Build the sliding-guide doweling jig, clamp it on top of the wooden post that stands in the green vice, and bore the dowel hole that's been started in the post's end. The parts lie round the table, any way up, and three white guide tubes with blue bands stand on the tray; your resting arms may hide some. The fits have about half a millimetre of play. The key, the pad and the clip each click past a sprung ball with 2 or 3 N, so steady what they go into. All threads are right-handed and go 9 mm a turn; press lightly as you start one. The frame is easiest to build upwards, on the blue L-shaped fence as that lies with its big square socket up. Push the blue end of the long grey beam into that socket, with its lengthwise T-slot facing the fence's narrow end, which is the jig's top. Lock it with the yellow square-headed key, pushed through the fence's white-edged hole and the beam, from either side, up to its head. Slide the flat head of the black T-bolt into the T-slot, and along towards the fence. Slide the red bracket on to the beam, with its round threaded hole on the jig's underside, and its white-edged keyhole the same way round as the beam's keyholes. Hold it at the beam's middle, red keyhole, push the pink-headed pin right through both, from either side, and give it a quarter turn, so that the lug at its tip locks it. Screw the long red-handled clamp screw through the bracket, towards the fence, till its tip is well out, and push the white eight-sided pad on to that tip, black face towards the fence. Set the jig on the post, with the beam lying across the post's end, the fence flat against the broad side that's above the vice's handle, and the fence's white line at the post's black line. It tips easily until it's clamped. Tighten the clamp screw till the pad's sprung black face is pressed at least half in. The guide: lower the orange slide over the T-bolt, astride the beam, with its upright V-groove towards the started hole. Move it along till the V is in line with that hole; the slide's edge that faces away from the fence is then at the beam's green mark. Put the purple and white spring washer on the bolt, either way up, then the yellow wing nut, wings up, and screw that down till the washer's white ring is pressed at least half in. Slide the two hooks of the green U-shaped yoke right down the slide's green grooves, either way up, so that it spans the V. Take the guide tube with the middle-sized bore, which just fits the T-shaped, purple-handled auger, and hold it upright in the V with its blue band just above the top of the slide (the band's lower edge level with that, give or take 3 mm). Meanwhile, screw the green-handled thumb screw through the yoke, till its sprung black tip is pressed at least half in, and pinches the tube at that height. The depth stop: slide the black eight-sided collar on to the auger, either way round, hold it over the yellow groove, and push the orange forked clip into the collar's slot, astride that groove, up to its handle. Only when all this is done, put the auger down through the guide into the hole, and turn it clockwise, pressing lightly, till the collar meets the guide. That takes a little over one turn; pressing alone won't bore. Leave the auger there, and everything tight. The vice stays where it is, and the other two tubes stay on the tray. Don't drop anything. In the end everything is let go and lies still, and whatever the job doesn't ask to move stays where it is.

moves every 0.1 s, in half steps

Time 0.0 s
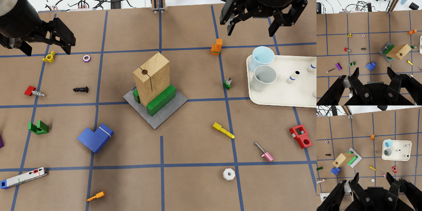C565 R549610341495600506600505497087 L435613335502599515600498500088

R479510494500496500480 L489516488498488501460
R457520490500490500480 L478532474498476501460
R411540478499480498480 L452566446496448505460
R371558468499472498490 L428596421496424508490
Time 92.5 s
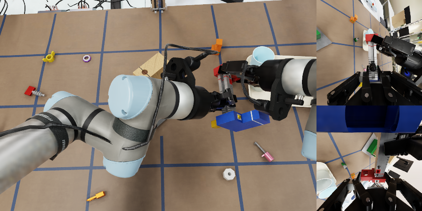C565 R544646339444568547423436500075 L542643314572565525567426499027

R500502493
R500502493
R501502494
hold
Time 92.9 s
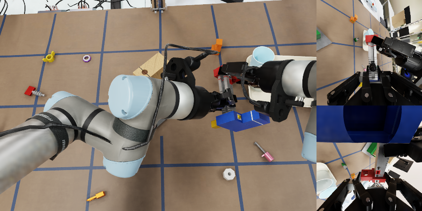C565 R544646338444568547423436500075 L542643314572565525567426499027

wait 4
R499500496
R501500490
R499500484
R499500481
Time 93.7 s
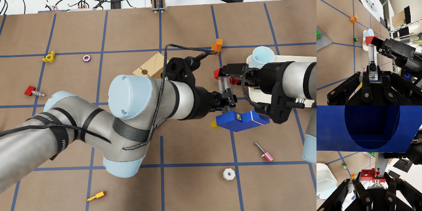C565 R544646337444568547423436500075 L542643314572565525567426499027

R499500481
R499500481
R498500482
R499500484
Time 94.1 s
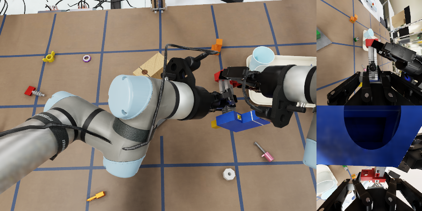C565 R544646334444568547423436500075 L542643314572565525567426499027

R498500487498502504490
R498500487496506508490
R499500488494508509490
R498500489496506508490
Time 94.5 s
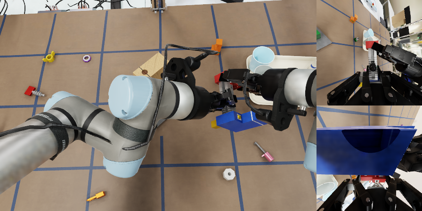C565 R544646333443568547424435502075 L542643314572565525567426499027

R499498491496504505490
R499498491
R499498491500500500490
R499498491502498496490
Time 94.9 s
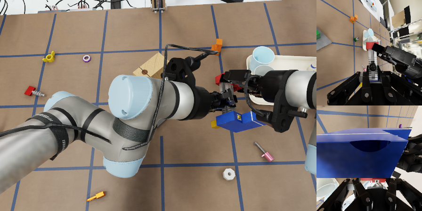C565 R544646332443567547425434504075 L542643314572565525567426499027

R499500491503498491490
R500502493506496487490
R500502493504496488490
R500502493503498491490
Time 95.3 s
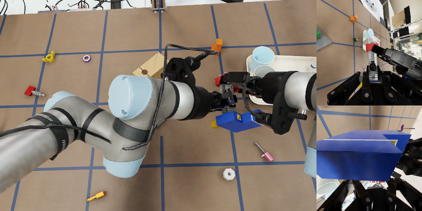C565 R545646331445569547423437502075 L542643314572565525567426499027

R500502493
R499502491497502502490
R496502491491504508490
R497502492491504508490
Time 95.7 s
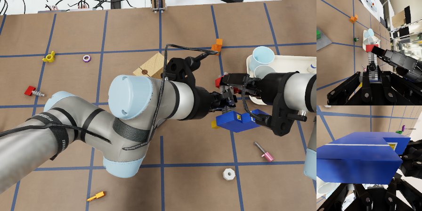C565 R545646330446569547422437503075 L542643314572565525567426499027

R498500497493504507490
R499500498496502505490
hold
hold
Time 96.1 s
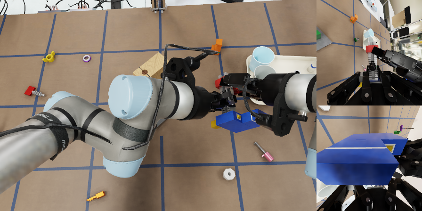C565 R544647329445569546424435506075 L542643314572565525567426499027

hold
hold
hold
R500498500500500500514
